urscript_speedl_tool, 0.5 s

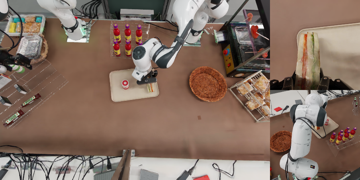R 110 906 391, 24 97 2, -97 24 -7, 44. Camera 1042, 1 95 32, 100 -1 0

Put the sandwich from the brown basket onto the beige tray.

speedl(in_tool([-0.043, 0.061, -0.003, 0.01, 0.01, 0.03]), a=5)
rq_move(242)
